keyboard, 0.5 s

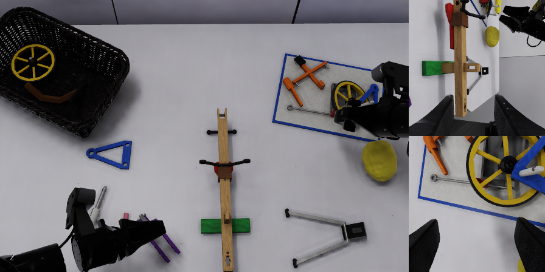R 281 839 403, -32 85 41, 93 36 -2, 64. L -85 802 185, 86 37 35, 40 -92 -2, 35. Camera 931, 0 92 40, 100 0 0

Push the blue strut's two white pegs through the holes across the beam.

R> d34 f6 w8 k1 e12 j5
